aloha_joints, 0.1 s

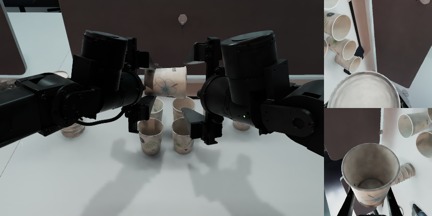R joints 41 80 76 -18 13 106, 369 -35 288, 80 43 -42, -47 1 -88, 86. L joints -36 90 79 -12 -7 -103, 421 30 261, 79 -45 -43, 47 -1 88, 56. Camera -34 11 583, 76 0 -65, 0 -100 0
[-0.632, 1.566, 1.383, -0.212, -0.118, -1.793, 0.63, 0.722, 1.389, 1.322, -0.319, 0.233, 1.852, 0.98]

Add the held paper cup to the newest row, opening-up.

[-0.631, 1.563, 1.376, -0.202, -0.129, -1.800, 0.56, 0.722, 1.389, 1.322, -0.319, 0.235, 1.855, 1.00]
